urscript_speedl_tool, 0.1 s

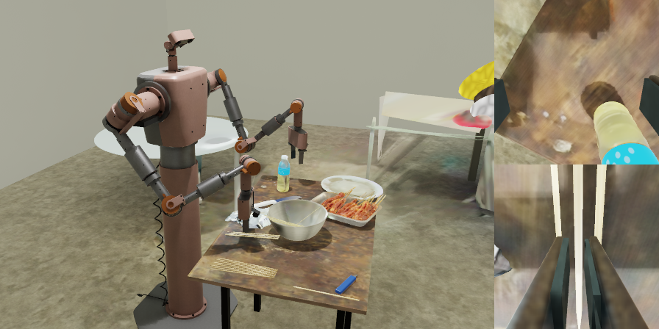R -5 861 1600, 0 100 0, -16 0 -99, 8. L 256 751 2144, 2 100 3, 36 3 -93, 78. Camera 890, 0 34 94, 100 0 0

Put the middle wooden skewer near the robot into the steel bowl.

speedl(in_tool([-0.011, 0.003, 0.012, 0.00, 0.00, 0.00]), a=5) # right
rq_move(231) # right
speedl(in_tool([0.000, 0.000, 0.000, 0.00, 0.00, 0.00]), a=5) # left
rq_move(0) # left
